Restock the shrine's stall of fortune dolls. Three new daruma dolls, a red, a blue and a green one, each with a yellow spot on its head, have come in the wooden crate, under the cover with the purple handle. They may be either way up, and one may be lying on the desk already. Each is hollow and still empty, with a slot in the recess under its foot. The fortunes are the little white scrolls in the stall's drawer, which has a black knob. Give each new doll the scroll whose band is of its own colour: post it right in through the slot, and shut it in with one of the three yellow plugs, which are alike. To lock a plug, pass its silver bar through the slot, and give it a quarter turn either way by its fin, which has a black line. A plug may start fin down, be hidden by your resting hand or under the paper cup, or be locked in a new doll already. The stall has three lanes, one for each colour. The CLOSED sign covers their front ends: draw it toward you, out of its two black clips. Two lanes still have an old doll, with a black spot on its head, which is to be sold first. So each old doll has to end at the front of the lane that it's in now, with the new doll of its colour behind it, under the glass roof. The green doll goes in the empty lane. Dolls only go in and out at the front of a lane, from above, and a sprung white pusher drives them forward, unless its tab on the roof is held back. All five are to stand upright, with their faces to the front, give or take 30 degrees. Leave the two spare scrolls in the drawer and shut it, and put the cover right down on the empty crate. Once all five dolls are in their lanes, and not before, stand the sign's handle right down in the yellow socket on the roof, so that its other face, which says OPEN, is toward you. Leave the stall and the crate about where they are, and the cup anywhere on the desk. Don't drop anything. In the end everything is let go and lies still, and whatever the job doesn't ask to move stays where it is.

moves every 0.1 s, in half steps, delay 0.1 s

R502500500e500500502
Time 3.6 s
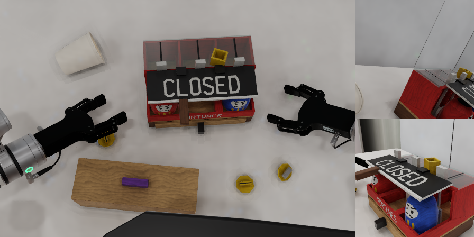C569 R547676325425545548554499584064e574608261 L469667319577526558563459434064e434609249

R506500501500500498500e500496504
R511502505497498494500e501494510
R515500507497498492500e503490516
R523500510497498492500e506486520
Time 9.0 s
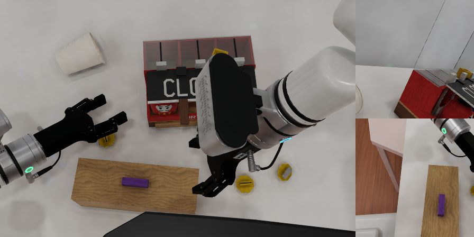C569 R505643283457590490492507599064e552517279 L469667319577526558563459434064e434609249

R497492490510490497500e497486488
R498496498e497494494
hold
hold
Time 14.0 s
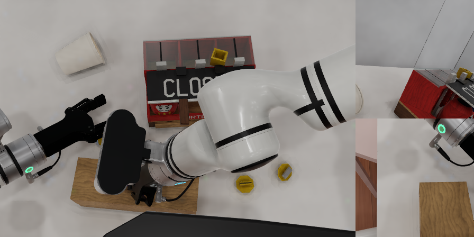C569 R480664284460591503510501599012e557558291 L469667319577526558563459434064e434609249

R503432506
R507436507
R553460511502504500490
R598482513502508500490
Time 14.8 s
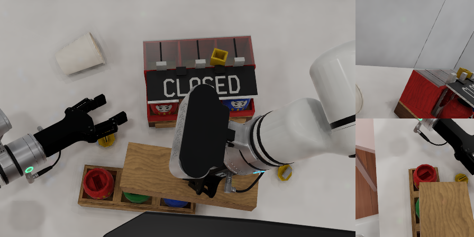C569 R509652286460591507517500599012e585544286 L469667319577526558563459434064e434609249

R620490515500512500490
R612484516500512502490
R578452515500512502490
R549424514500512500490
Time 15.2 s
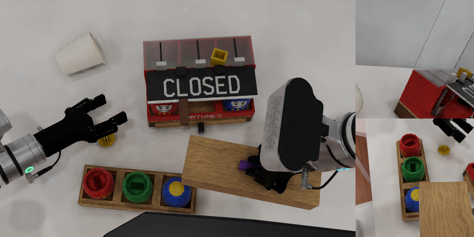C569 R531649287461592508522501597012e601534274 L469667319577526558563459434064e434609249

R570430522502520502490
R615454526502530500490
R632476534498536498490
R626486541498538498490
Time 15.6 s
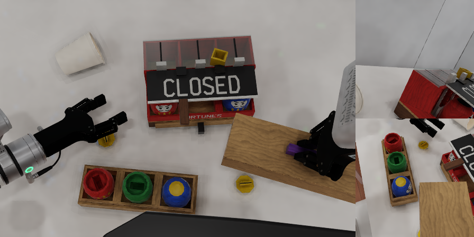C569 R549638292462591514534499594012e609524259 L469667319577526558563459434064e434609249

R605504551496540498490
R586516562498536498490
R550528586500530500490
R527542598498528502490
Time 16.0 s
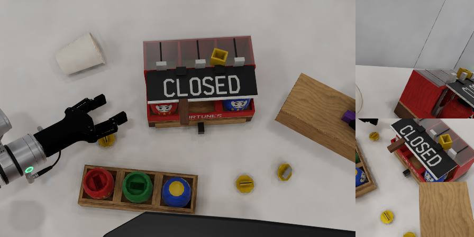C569 R568640306468592523558500581012e613527256 L469667319577526558563459434064e434609249

R496556615500524502490
R481568620500526502490
R467576599502516504490
R471584575502510504490
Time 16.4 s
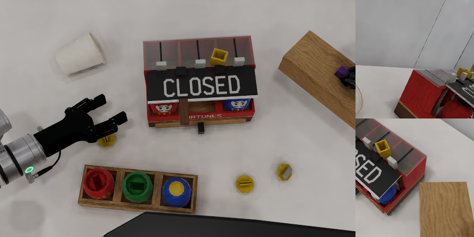C569 R568653331472591530572499569012e609540269 L469667319577526558563459434064e434609249

R483594530
R486594505
R493576493
R494554497
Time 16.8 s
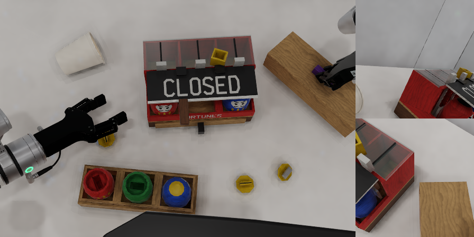C569 R566670334473591530574500568012e605554276 L469667319577526558563459434064e434609249

R494536501
R496530498
R496518500500500500523
R498508502500502500523
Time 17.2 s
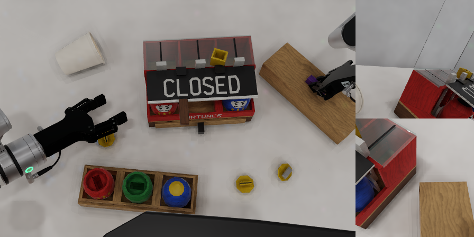C569 R566676334472591529574501567016e604560276 L469667319577526558563459434064e434609249

R498502502500500500518
hold
R502492498
R504486496
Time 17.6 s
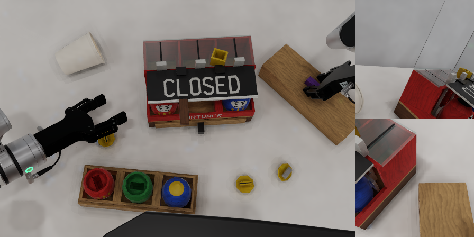C569 R565676334472591529574501568034e604560276 L469667319577526558563459434064e434609249

R511466491
R519448486
R521454492
R516468497
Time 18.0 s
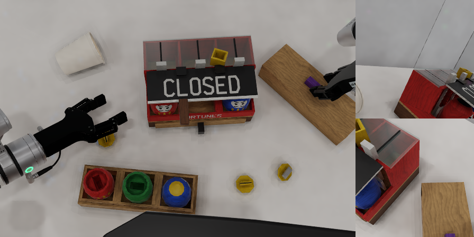C569 R568669331472591529574501567034e607554274 L469667319577526558563459434064e434609249

R506484497
R504494502
hold
hold
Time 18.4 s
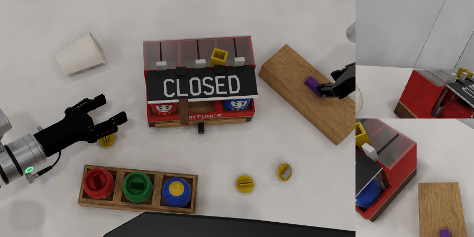C569 R569667331472591529574501567034e608552273 L469667319577526558563459435064e434608249

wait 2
Le500500502
L498502502498502502500e501498506
L499502506496504504500e499494512
L497502510497504506500e502490518
L495504512495506509500e502486522
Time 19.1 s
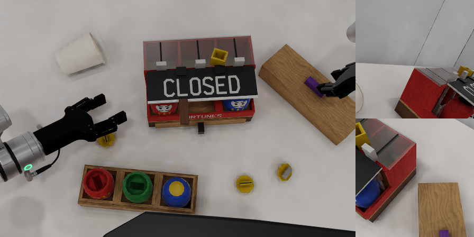C569 R569667331472591529574501567034e608552273 L469668320577529557563459434064e434607251

L495504512491508511500e500484526
L491504517491508513500e503480532
L492502519491508513500e501476534
L488502519487508515500e503472538
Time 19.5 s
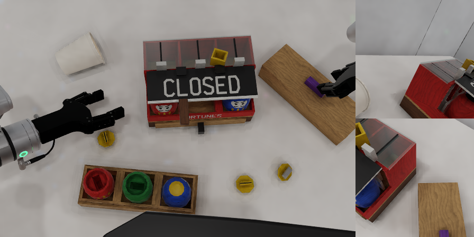C569 R569667331472591529574501567034e608552273 L468669323578539550563459434064e435603257

L486500519487508515500e506468540
L488498519485508515500e508466539
L486498517483506516500e512462541
L488494517485504515500e516458543
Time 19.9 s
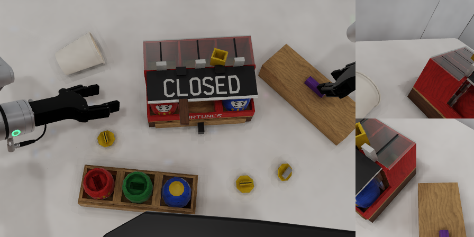C569 R569667331472591529574501567034e608552273 L465669326575552541564458436064e436597265

L489492511483504516500e520456540
L495488509481504516500e520454538
L498484504481504514500e519452536
L502482500481504512500e517450533
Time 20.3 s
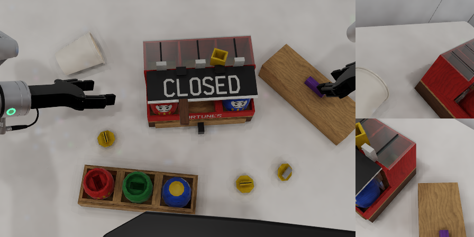C569 R569667331472591529574501567034e608552273 L464667327570564532567456441064e440588272

L504480496481504512500e517450531
L507478491481504510500e518450526
L513478487481506510500e518450524
L512478483483506510500e520450520
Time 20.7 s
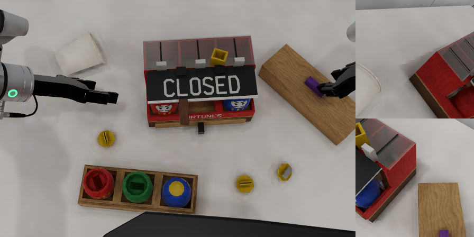C569 R569667331472591529574501567034e608552273 L466664325566573519569452446064e444578278

L516476480483506508500e522452518
L518476476483506508500e521456514
L518476476485506507500e523458512
L518478476486506505500e521462508
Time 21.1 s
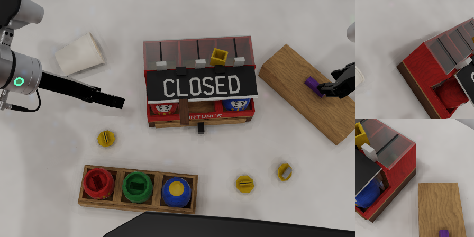C569 R569667331472591529574501567034e608552273 L469659320563577507569448450064e448569281

L516480476488506505500e517466507
L514482479490506505500e516470505
L512486483492506505500e512476503
L509490487494504503500e508482501
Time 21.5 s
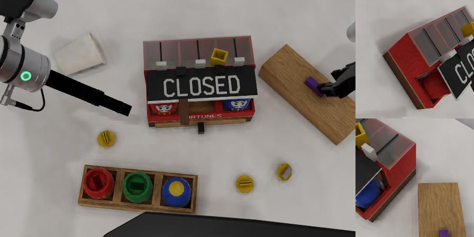C569 R569667331472591530574501567034e608552273 L473656315560580499569447451064e451563282

L505494491e504490502
L502496498e502494500
hold
hold
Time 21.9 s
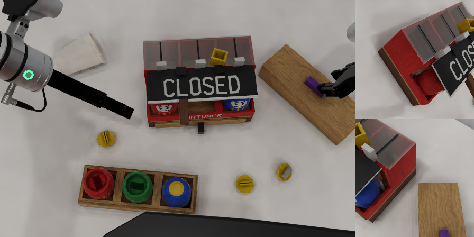C569 R569667331472591530574501567034e608552273 L473655314560580497569447451064e452561282

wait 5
L500500502500498500500e500498500
L495502512502494502500e500492500
L484502526505488506500e500484502
L477500536507482507500e498476502
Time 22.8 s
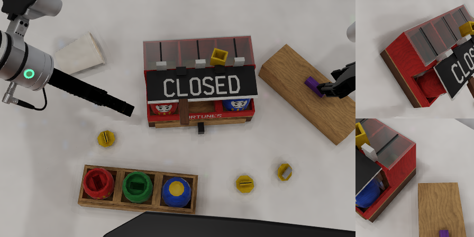C569 R569667331472591530574501567034e608552273 L472656317559581501572448453064e452559283

L472500543507478509500e498468502
L468500545507474511500e496462502
L468498543509472511500e496454500
L471496537507472511500e496450498
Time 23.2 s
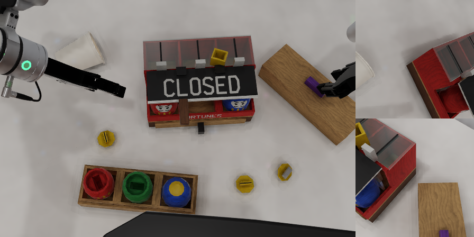C569 R569667331472591530574501567034e608552273 L467656325552584515582455465064e451552283

L474494528505474512500e496446496
L484492520503478512500e495444494
L495490509503480512500e495440490
L508486499503484512500e495438486
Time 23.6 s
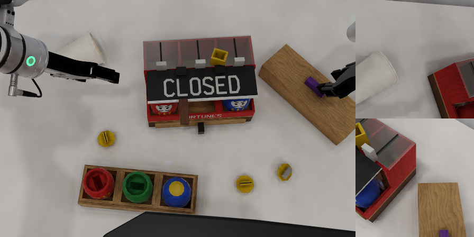C569 R569667331472591530574501567034e608552273 L465655329542587525590462479064e450542281

L519482488501490510500e493438485
L529476483501494510500e492440481
L536470479503500512500e492442479
L544464478507506511500e494444476
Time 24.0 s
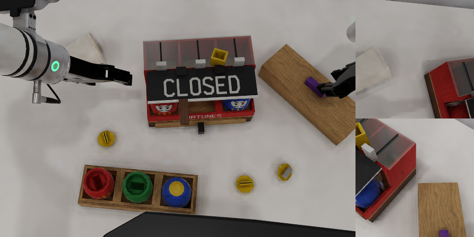C569 R569667331472591530574501567034e608552273 L473651324535590527593469483064e449530278

L546458478509508511500e492448475
L546454476509512509500e492452475
L542452480511514509500e492456475
L541452484515514509500e492462475
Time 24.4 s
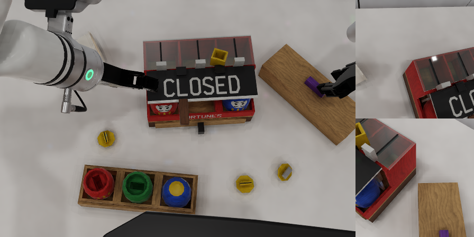C569 R569667331472591530574501567034e608552273 L484643319532590530593476473064e448520273

L539452486515514509500e492466477
L527458489511508505500e494472478
L528462493512514505500e490480483
L516472495511508505500e491486489
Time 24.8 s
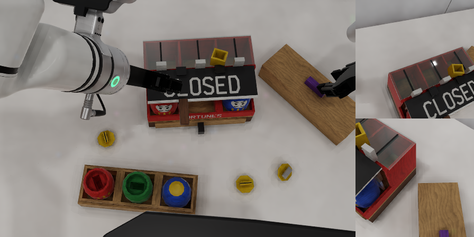C569 R569667331472591530574501567034e608552273 L491634317531588536591483462064e447514269

L508484497506504503500e495492492
L502494500e500496496
hold
hold
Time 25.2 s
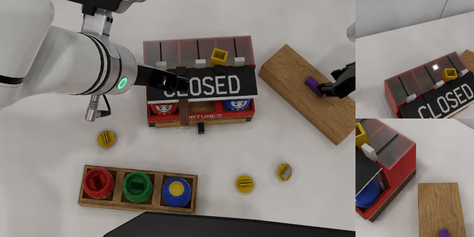C569 R569667331472591530574501567034e608552273 L493631317531587538591485461064e446513268

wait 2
L502502502e498504502
L507506509502498502500e501510510
L512514523504492504500e508522517
L515522529507492505500e514532525
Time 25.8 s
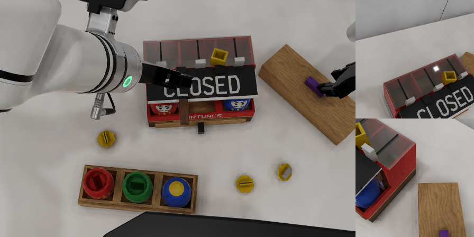C569 R569667331472591530574501567034e608552273 L495632319529587540591487461064e447516270

L519530528505486506500e517542531
L522536524503484508500e519552532
L519544514499480508500e521560534
L514548501495476509500e521566532
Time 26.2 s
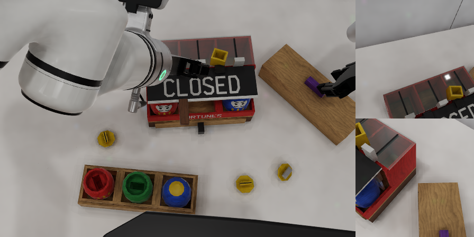C569 R569667331472591530574501567034e608552273 L500637325521586546596492472064e450525275

L511552483489474507500e521568528
L505556467485472507500e520570524
L502556452481472508500e518570520
L497554440477476510500e517568514
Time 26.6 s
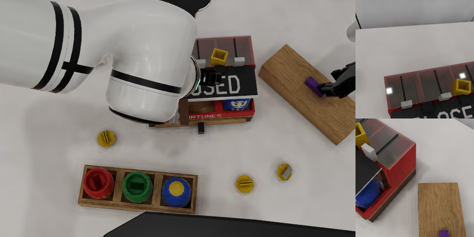C569 R569667331472591530574501567034e608552273 L504646320509591541599494491064e454538280

L492548436477478510500e515560511
L492538438479480508500e511550507
L493528448480486506500e506538503
L493518467488492503500e502522502
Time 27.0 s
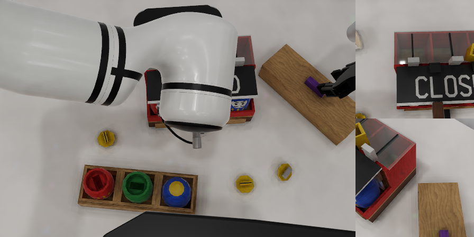C569 R569667331472591530574501567034e608552273 L503653309499596527600499505064e457547282

L497510486e502510500
L500504496
hold
hold
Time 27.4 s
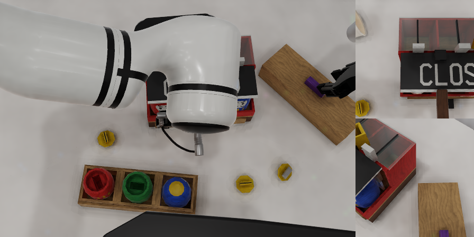C569 R569667331472591530574501567034e608552273 L503654307498597526600500506064e457550282

hold
L496510504
L495518511498500500500
L493528515
L495534514
L497534508
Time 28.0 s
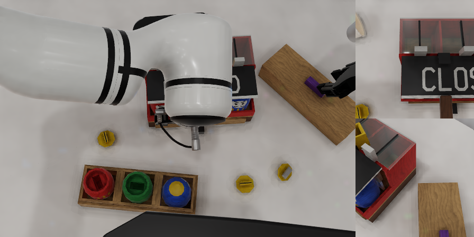C569 R569667331472591530574501567034e608552273 L501659310498597525600500506064e457553282

L501532506
L500522502
L500514500
L500508500500502502460
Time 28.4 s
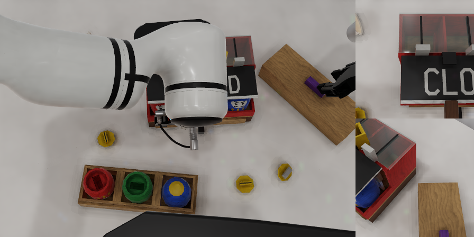C569 R569667331472591530574501567034e608552273 L501663311498597525600500506064e457556282

L500504500500502502460
L500500500500500500460
L498500502500500500468
L498500500500500500480
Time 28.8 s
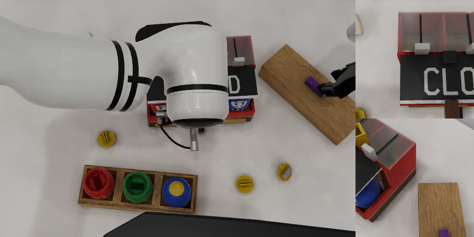C569 R569667331472591530574501567034e608552273 L501664311498597525600501506016e458557282

L500500500500500500486
L500500500500500500485
L500500500500500500486
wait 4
L499500492
L501500484
R479488492488508499500 L501500466
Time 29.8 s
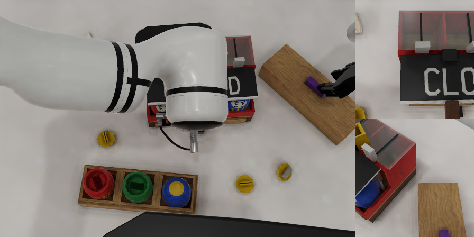C569 R569667331472591530574501567034e605550275 L502664309498597525600500506016e457556282

R458476484474514496500 L502502454
R414452478457518492500 L476486452498494500490
R386444464443526487500 L448468455498484498490
R366452460453526486500 L414456462498474498490
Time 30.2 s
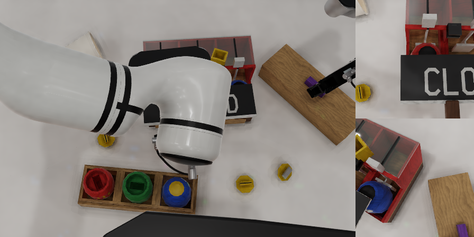C569 R556659326482598504586514549034e592546283 L497662298497597523599500513016e453553282

R367472452462526483500 L400450463496472496490
R375498451478526484500 L392460466496468496490
R373516453495526484500 L390472464496466498490
R379538453513524485500 L390494460496468498490
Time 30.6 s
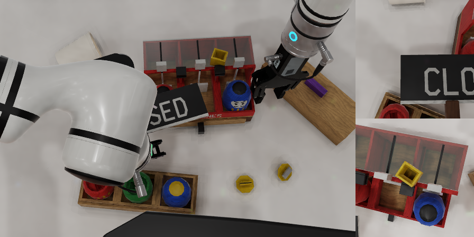C569 R532657317492599490597510522034e566546290 L476654289495598518594498534016e436546280

R376552457527526486500 L392510460496466498490
R399560467523516492500 L394532457494466499490
R424566483520506496500 L396548457496468498490
R467558495510502497500 L395570453496466498490
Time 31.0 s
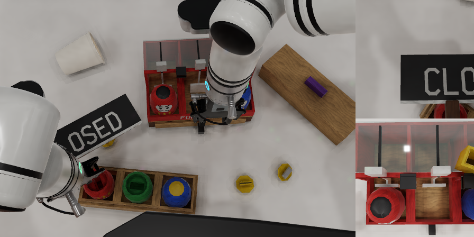C569 R513670312500600508600500504034e547546289 L454660281492599514583499556016e418548274

R482544498 L397582451494466499490
R500524504 L401594451494468499490
R502510496 L403598455496468500490
L441576467498480500490
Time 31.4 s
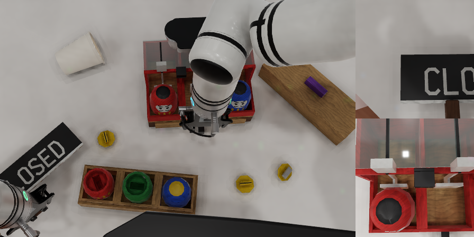C569 R511675312499600509600500506034e542551288 L433679272490599509568500574016e405558265

L480554482498492498490
L504538496
L502530496
L502518498
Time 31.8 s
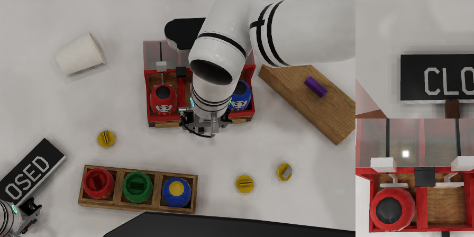C569 R511675312499600509600500506034e542551288 L430687270490599508565501576016e402566261

L502510498
L500504498500500500515
L502502498500500500515
L502502498500500500512
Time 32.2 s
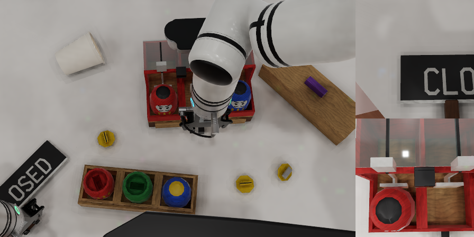C569 R511675312500600509600500506034e542551288 L430689270490599508565501576027e402567261

hold
hold
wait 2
L500492500
L502484498
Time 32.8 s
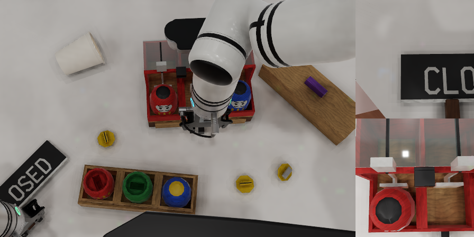C569 R511675312500600509600500506034e542551288 L430688269490599507565501576029e402566261

L502462500
L504444500
L500452504
L498468504
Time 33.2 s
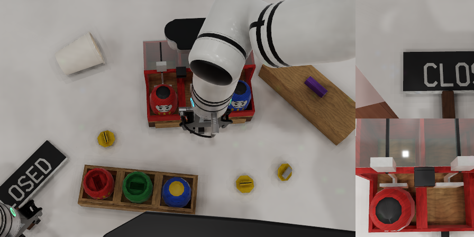C569 R511675312500600509600500506034e542551288 L432680268491599507565501576029e401562261

L498484504
L498494504
L500498504
hold
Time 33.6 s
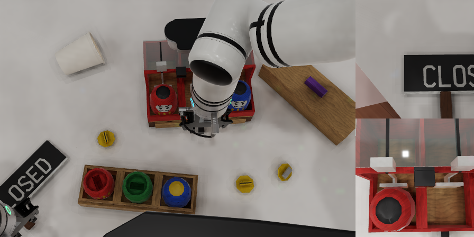C569 R511675312500600509600500506034e542553288 L431678269490599508565501576029e401559261

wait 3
R499512506
R499524510
R498536504
R498540502
R500538498
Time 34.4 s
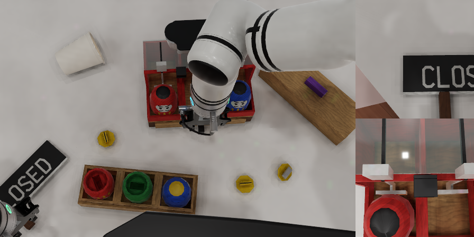C569 R511681315500600510600500506034e541558288 L431678269490599508565501576029e401559261

R500536496
R498526496
R498516496
R498508496500500500466
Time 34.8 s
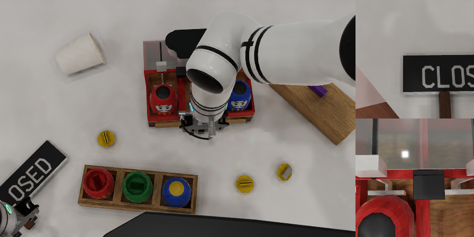C569 R511686315500600509600500506034e541563287 L431678269490599508565501576029e401559261

R500502496500500500466
R500500498500500500480
R500500500500500500489
R500500500500500500489
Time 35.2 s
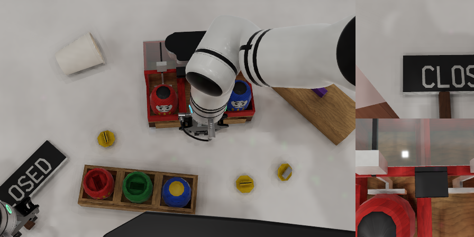C569 R510687314500600509600500506012e540564287 L431678269490599508565501576029e401559261

R500498500500500500489
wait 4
R499500494
R501500488
R502500476
R501500466
R500500460
